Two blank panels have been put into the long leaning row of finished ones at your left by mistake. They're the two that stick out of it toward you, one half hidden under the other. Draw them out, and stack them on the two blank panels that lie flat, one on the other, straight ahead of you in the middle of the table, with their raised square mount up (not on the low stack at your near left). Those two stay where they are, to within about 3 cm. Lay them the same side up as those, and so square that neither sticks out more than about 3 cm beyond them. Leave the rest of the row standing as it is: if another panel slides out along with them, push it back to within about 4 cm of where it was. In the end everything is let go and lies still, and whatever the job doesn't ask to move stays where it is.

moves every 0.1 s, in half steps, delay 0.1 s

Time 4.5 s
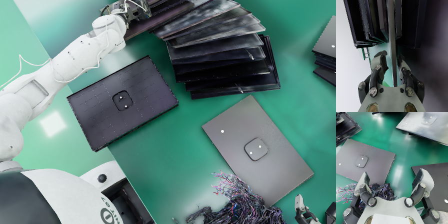C573 R610687237550556566579500439121e512679164 L457699419507557582529577444026e395664313

L501506510
L502504508
L500502504509498501484
L501498503516496501484
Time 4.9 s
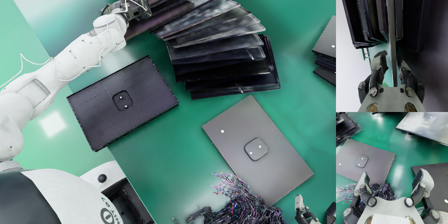C573 R610687237550556566579500439121e512679164 L456699421506554584530579447020e396664313

L502504497509498501480
L501502498502500501488
hold
hold
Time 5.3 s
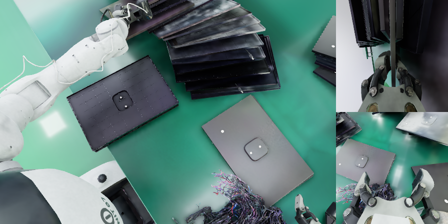C573 R610687237550556566579500439121e512679164 L457699421505551586530581450005e395665312

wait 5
L483498494502498497496
L466496486503496492496
L448498477503494492496
L435500471502492494496
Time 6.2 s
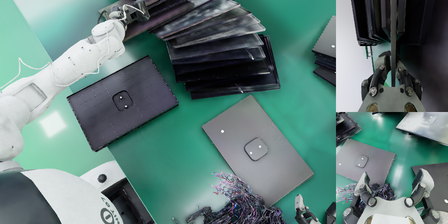C573 R610687237550556566579500439121e512679164 L453698418506549587533581452004e390665309

L429504467499494497496
L427506466
L427506466
L425506465
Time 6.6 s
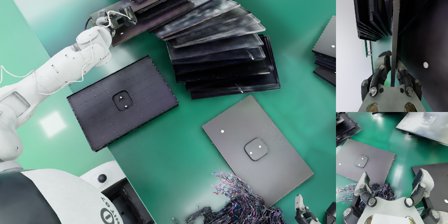C573 R610687237550556566579500439121e512679164 L441697411506548587534581453005e379664302

L426508463
L426508463
L428508464
L426506463
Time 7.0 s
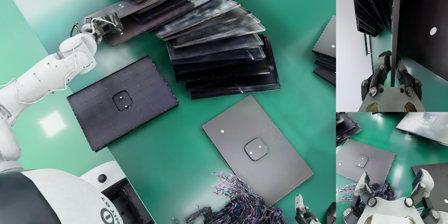C573 R610687237550556566579500439121e512679164 L429697404506548587534581453005e368661294

L426508463
L426508463
L429508462
L427508461
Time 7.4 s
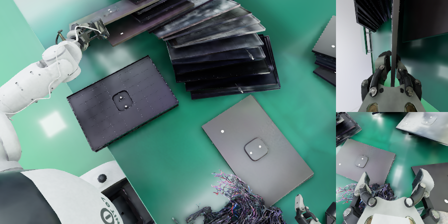C573 R610687237550556566579500439121e512679164 L417697397506548587534581453005e360657284

L427508461
L427508461
L427506461
L431504463
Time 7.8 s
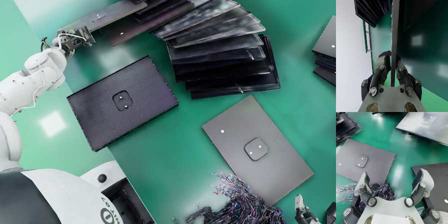C573 R610687237550556566579500439121e512679164 L405697390506548587534581453005e354652274

L449504475
L459498479
L463494479497498501496
L466492479
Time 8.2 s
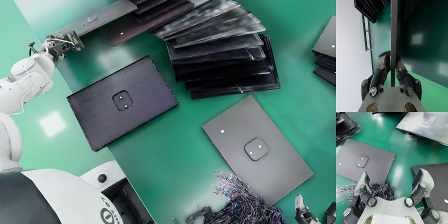C573 R610687237550556566579500439121e512679164 L397697386505549587534581452003e351648267

L472492485
L482492491
L485490493
L489488495502500501497
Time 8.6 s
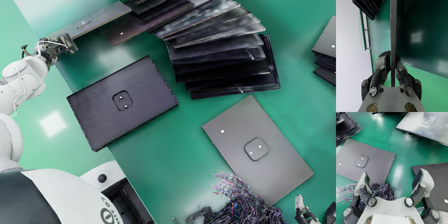C573 R610687237550556566579500439121e512679164 L393696383505551586533580451003e349645263

L489488495
L490488496
L489490495
L490490496
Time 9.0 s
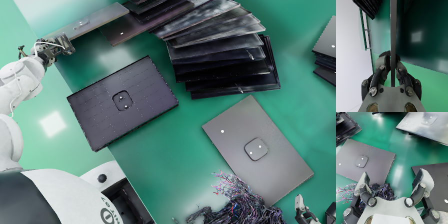C573 R610687237550556566579500439121e512679164 L391695381505551586532581451003e349644261

L492490497
L496490500
L497492501
L498494503
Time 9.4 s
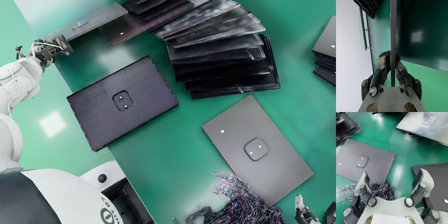C573 R610687237550556566579500439121e512679164 L390695381504551586532581451003e348643260

L498494503
L498494503
L499496502
hold
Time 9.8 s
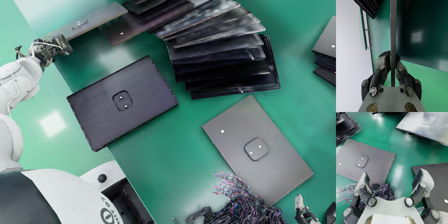C573 R610687237550556566579500439121e512679164 L390694381504550586533581451003e348643260

hold
hold
L499488497508500505497
L497480493515500510497
L498476485522500514497
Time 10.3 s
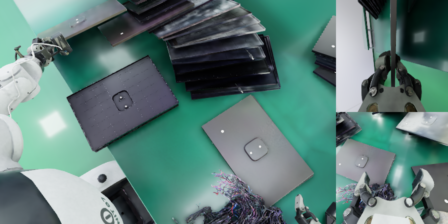C573 R610687237550556566579500439121e512679164 L390691381503544590530585457003e348643258

L497470482528500520497
L499470478529500521497
L498470480529500521497
L502470478529500518497
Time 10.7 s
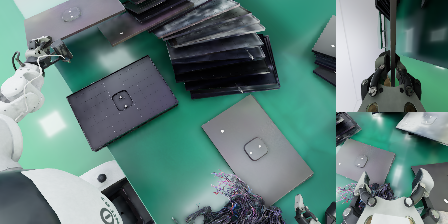C573 R610687237550556566579500439121e512679164 L389683378497522598516596479003e349642254

L506470475529502518497
L523476472526504519497
L536478469524508518497
L554488470516512508497
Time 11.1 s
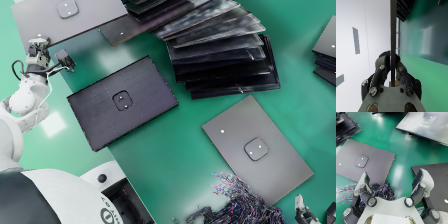C573 R610687237550556566579500439121e512679164 L394675372500500600501600500003e350643251

L560500472506514502497
L569502473500514500497
L571502474500516500497
L572502477498516499497
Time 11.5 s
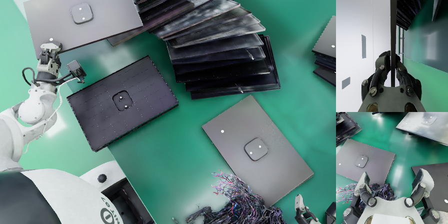C573 R610687237550556566579500439121e512679164 L407675367510497599500600503003e351644251

L572502477498516499497
L573500475501516498497
L573502475500516500497
L573502475498516499497
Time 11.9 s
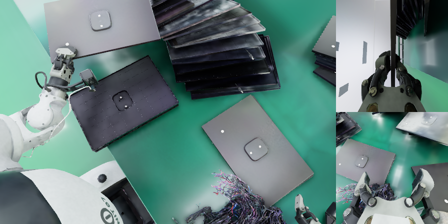C573 R610687237550556566579500439121e512679164 L421675362521497598500600503003e352646252

L573500475498516499497
L573502475498518499497
L573502475499518497497e500512533
L573500475500516500497e501512536
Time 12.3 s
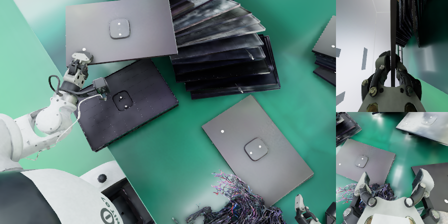C573 R610687237550556566579500439121e512679164 L435676357533498594501600502003e353649256

L574500473500516500497
L572502472498516499497
L572502472498518499497
L570500471501518498497e505514544
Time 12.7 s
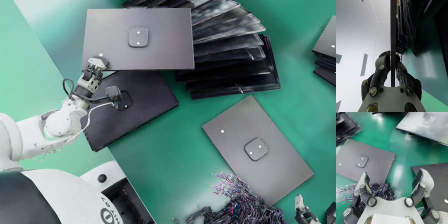C573 R610687237550556566579500439121e512679164 L449676352544499590501600501003e354652262

L570502471500518500497e506514551
L571504469500518500497
L570504468498518499497
L570506468498518499497e514518545
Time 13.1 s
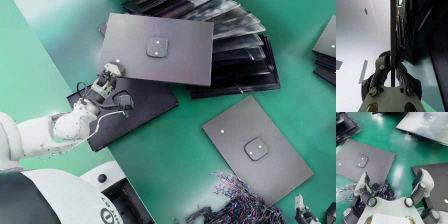C573 R610687237550556566579500439121e512679164 L463677346555499584501600501003e356655269

L570504468500518500497e516516553
L568504467499518502497
L566506466499518502497
L566506466498518499497
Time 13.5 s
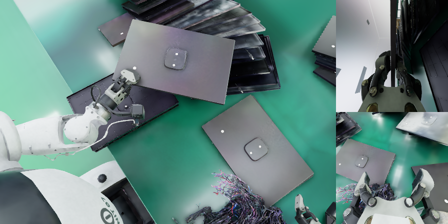C573 R610687237550556566579500439121e512679164 L477678339565500576500600500003e360659277

L566506466498518499497e527516550
L567506465500518500497e527512558
L568506463502520501497
L566506463499520502497
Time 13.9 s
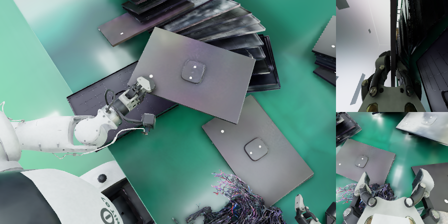C573 R610687237550556566579500439121e512679164 L490679332574500567500600499003e366662284

L566508463497520501497
L564506462498520499497e536514540
L564508462500518500497e539512543
L566506463500518500497
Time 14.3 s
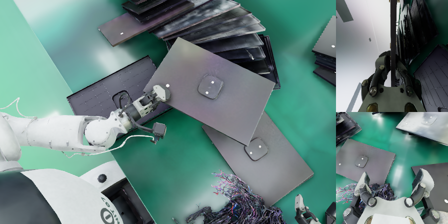C573 R610687237550556566579500439121e512679164 L503681325583502556500600498003e372666289

L566508463499520502497
L563510464499520502497
L562512466497518501497
L563516464497516501497e548512525
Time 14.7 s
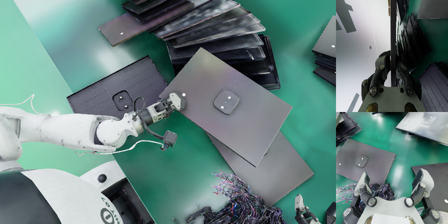C573 R610687237550556566579500439121e512679164 L516683317590503543498600496003e381669294

L563520464499516502497e550510529
L562522466498518503497
L561526467498518503497
L560530469498516503497
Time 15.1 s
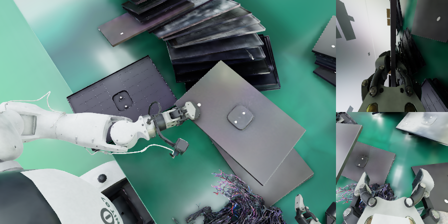C573 R610687237550556566579500439121e512679164 L530689309595506530495600494003e391672297

L559534471495514504497
L558536473495514504497
L556538471497514505497
L553538472497512505497
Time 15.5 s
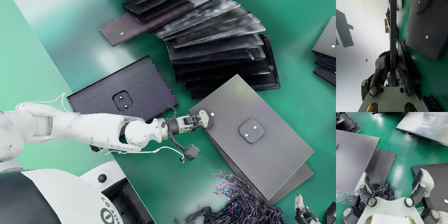C573 R610687237550556566579500439121e512679164 L540696304597510521492599492003e400674297

L549534474497512505497
L534522484498508503497
L526520488498506503497
L525522487497506505497
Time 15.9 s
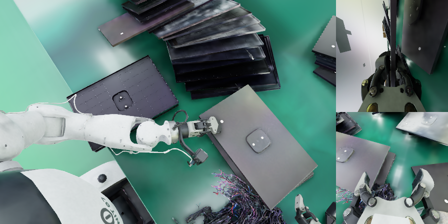C573 R610687237550556566579500439121e512679164 L547702301598513515488599490003e407675296

L522520488497504505497
L518514490498504503497
L515512491
L510512495498502503497
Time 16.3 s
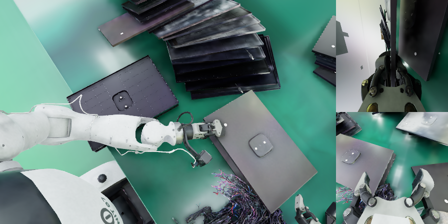C573 R610687237550556566579500439121e512679164 L551706299598516512485598489003e411676296

L508510495496500502497
L508510495498500503497
L507510497498500503497
L507510497498500503497
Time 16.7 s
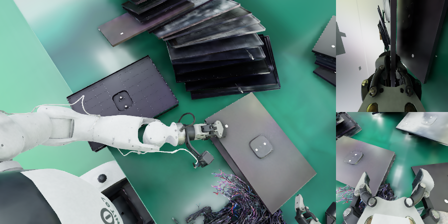C573 R610687237550556566579500439121e512679164 L552707299598518511483598487003e413676295

L505508496498500503497
L505504496
L504500498
hold
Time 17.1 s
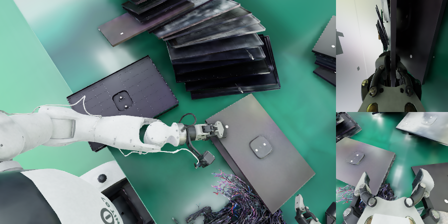C573 R610687237550556566579500439121e512679164 L552709299597520511482597486003e414676294

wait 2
L507508500500494500497
L513516501500486500497
L508522498498490511517
L499528494497498519517
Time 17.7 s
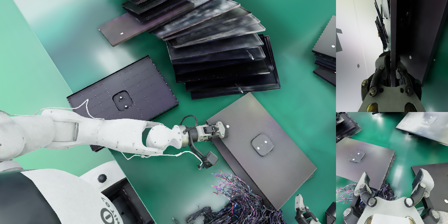C573 R610687237550556566579500439121e512679164 L554711298596523517480597484007e416677293

L490528496497500524526
L488522497496500526516
L490510501498500518511
L492504505501500510500
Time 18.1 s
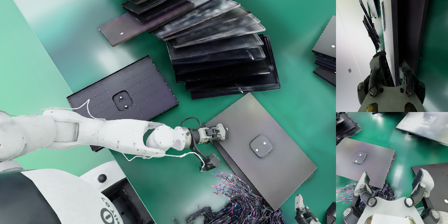C573 R610687237550556566579500439121e512679164 L552716297591538516464592482033e416677293

L482510503499498513508
L471512501498498518507
L456508496498500515500
L445504494499500509500
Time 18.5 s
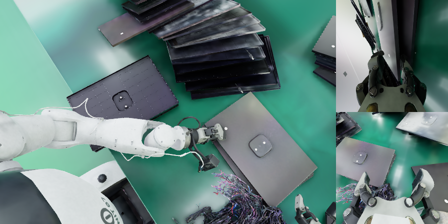C573 R610687237550556566579500439121e512679164 L547717296587547515455587481041e413676293

L436496493500500507500
L435488490498500506500
L458490495
L459478493
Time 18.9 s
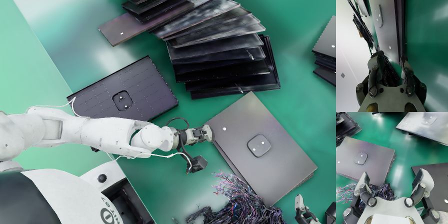C573 R610687237550556566579500439121e512679164 L537714295585550515453586480041e404676294

L446460492
L449462491
L461472494
L478490498
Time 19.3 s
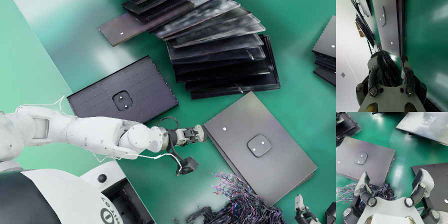C573 R610687237550556566579500439121e512679164 L528706293585550515453586480041e397675295

L490502501
L494506501
L496506502
L496506502
L496506502
L496504502
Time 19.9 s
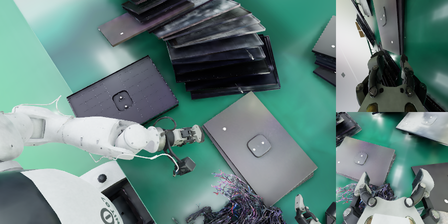C573 R610687237550556566579500439121e512679164 L527706293585550515453586480041e395674295

hold
hold
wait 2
L489494514500492500500
L476486527500486500500
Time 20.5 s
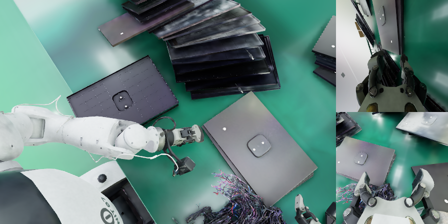C573 R610687237550556566579500439121e512679164 L526706294584551517453586479041e393674294

L465478537499482497500
L459474545498478496500
L456472548498476496500
L457470546498476496500
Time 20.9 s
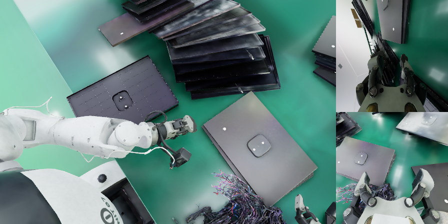C573 R610687237550556566579500439121e512679164 L518701304582549530458586472041e388673292

L457472546498476496500
L456472548499474494500
L456474548498474496500
L457474546498476496500
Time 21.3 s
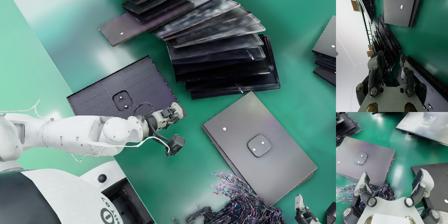C573 R610687237550556566579500439121e512679164 L509696314576548544466587464041e382672288

L457474549499476497500
L456476550498474496500
L458478552499474494500
L458480552499474494500
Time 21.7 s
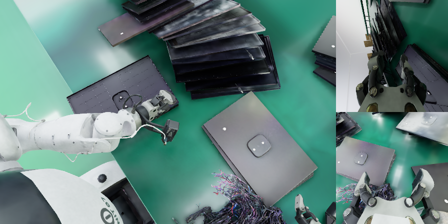C573 R610687237550556566579500439121e512679164 L500691325568546557475587458041e379672284

L460484553498474496500
L460484555498474496500
L461486558499474494500
L461490558500474496500
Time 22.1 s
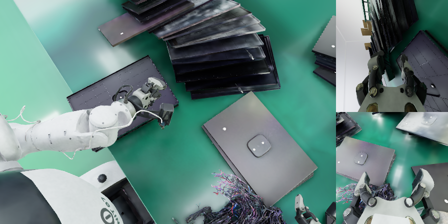C573 R610687237550556566579500439121e512679164 L491688336557545568486587453041e378672280

L463494559499474497500
L463498562498474496500
L465498563499472494500
L465500563499472494500
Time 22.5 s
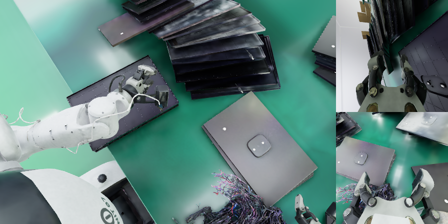C573 R610687237550556566579500439121e512679164 L483688349544545578497587451041e381674278

L468504562498474496500e525510506
L468506565499474497500e527510510
L471506565500474496496
L471506565499472494500
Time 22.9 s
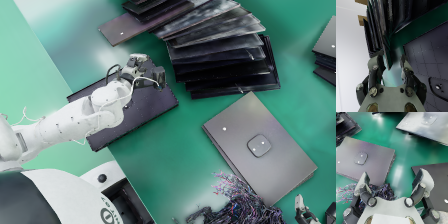C573 R610687237550556566579500439121e512679164 L476689361529545584508587451040e386676279

L471508565498472496500
L474506559500476496500
L484504537500486496500
L485504531499488497500
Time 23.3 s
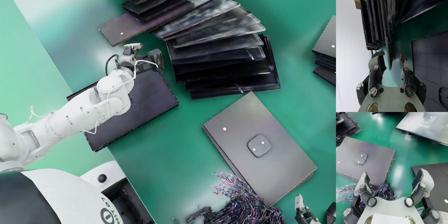C573 R610687237550556566579500439121e512679164 L470691372516545588518586453038e392677280

L486504534499486497500
L487502532499486497500
L491502525499488497500
L495500516499492497500
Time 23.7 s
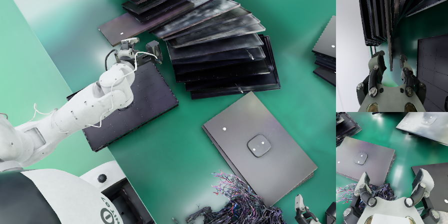C573 R610687237550556566579500439121e512679164 L467692378509545589523586454038e395678281

L496500514
L496500514500496500500
L496500514500494500500
L497500512
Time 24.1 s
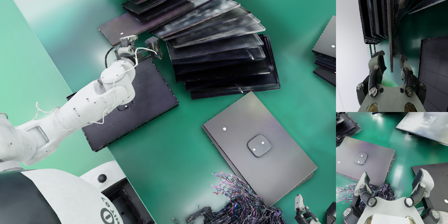C573 R610687237550556566579500439121e512679164 L466692381506546589525585454038e397678282

L496500510501496498500
L496500510501496498500e515504495
L498500511501496498500e516504494
L501500506
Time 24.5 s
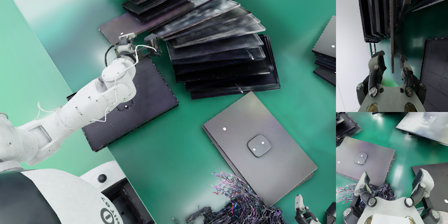C573 R610687237550556566579500439121e512679164 L465693383503545589527586456038e399679282

hold
hold
hold
L502506515
L502514530
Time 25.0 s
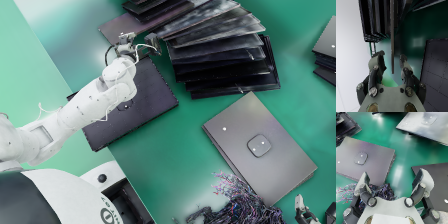C573 R610687237550556566579500439121e512679164 L465693384504545589527585456038e400679283

L501520543500498500493
L501522548500500500493
L500514533500500500495
L499512528500498500495
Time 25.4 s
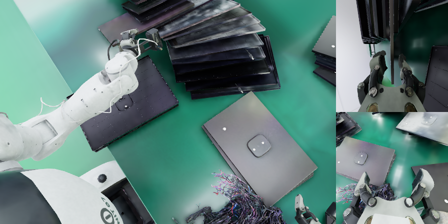C573 R610687237550556566579500439121e512679164 L465697392503545589527585456032e402678287

L503512528
L500512526
L501508522
L500506514
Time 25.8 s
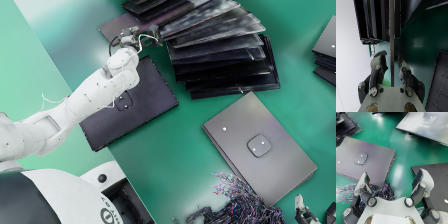C573 R610687237550556566579500439121e512679164 L466700397503545589527585456028e404678289

L501504513
L501504513
L501502513
L500504512
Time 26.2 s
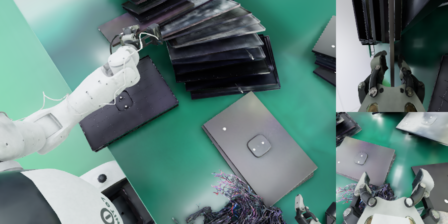C573 R610687237550556566579500439121e512679164 L466701399503545589527585456028e405677291

L501504510
L500504512
L502500508
L500500504500500500472
